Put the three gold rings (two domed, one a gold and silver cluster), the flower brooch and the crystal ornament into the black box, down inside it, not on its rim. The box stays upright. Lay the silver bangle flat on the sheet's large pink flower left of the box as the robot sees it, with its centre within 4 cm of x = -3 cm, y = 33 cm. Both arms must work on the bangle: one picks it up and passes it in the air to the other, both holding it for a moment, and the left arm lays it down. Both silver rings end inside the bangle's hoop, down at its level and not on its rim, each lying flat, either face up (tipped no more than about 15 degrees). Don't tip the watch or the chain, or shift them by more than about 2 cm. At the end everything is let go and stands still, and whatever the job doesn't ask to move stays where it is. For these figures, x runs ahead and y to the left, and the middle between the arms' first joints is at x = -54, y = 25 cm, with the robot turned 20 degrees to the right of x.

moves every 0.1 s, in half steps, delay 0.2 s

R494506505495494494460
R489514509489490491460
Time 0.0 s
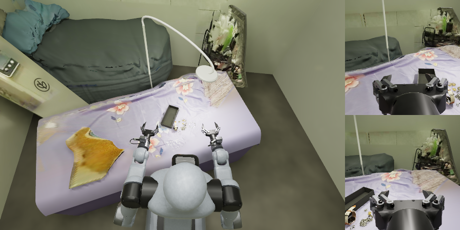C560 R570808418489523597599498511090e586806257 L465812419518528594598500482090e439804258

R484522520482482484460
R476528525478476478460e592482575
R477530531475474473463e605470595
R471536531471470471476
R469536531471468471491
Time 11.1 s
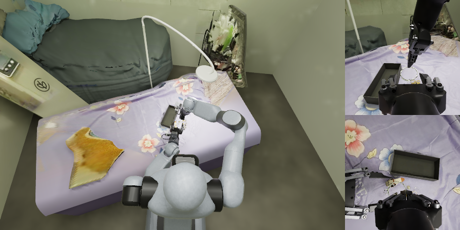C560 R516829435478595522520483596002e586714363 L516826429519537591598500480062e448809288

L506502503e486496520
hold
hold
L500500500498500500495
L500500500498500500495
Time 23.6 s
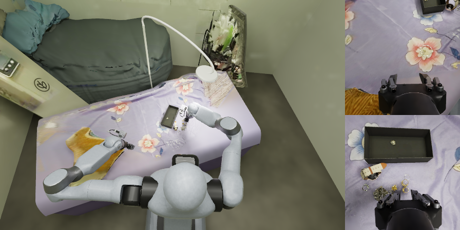C560 R529852446484594529539479590028e586734362 L426835381518592534589499455061e374725284

R506522501
R504516502
R502514500e484498504
R502510500e484494504
R507506505
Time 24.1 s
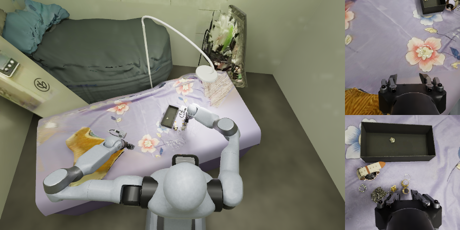C560 R529857446484594529539479590028e584737363 L426835381518592534589499455061e374725284

R505502506
hold
hold
hold
hold
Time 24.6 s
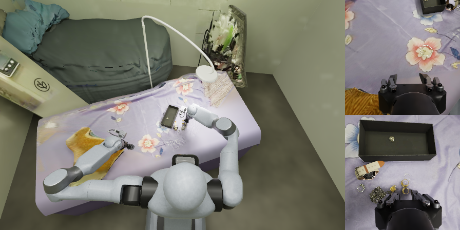C560 R529858447484594529539479590028e582736363 L426835381518592534589499455061e374725284

R500502498498500500495
R500504498500500500495
R502504500500500500495
R500502498500500500495
R502500502500502500495
R502500502500500500495
R502500500500500500495
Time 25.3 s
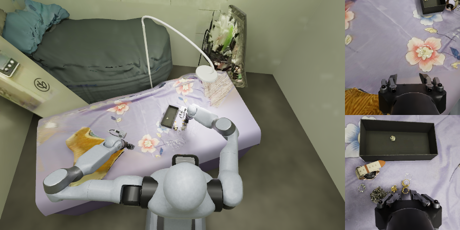C560 R529859447484595529539479590021e581737363 L426835381518592534589499455061e374725284

R500500500500500500495
R500500500500500500495
R500500500500500500495
R500492498500500500495
R498484496500500500508
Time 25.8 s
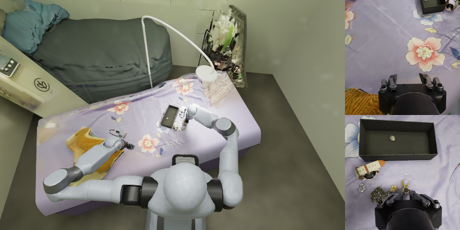C560 R529859447484595528539479590017e582737363 L426835381518592534589499455061e374725284

R498466496
R498454498
R496454498
R496462496e504460502
R500478496e500472502
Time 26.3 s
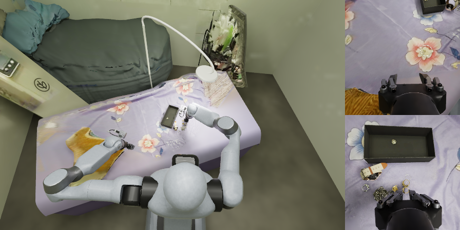C560 R528853446484595528539480590017e584733363 L426835381518592534589499455061e374725284

R504490502
hold
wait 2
R494482503502500502500
R487464505504502504500
R456458517513502509500
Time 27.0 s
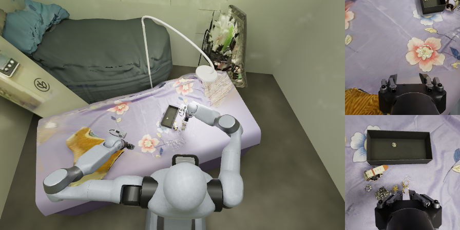C560 R528849445484595528539479590017e584728363 L426835381518592534589499455061e374725284

R426462522517502512500
R400482521518500516500e476512505
R386498526520500518500e460528506
R397530531518500516500
R409552536518502514500
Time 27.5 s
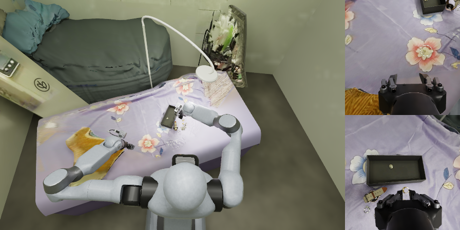C560 R509841452474586544543470585017e581730364 L426835381518592534589499455061e374725284

R441566534511504507500
R461570528504502504500
R487552530
R500542520
R501520512
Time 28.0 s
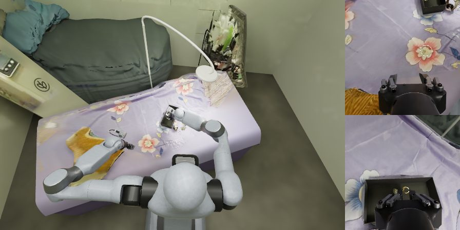C560 R493854458468580551545466582017e568744363 L426835381518592534589499455061e374725284

R498508500497506506500
hold
hold
hold
hold
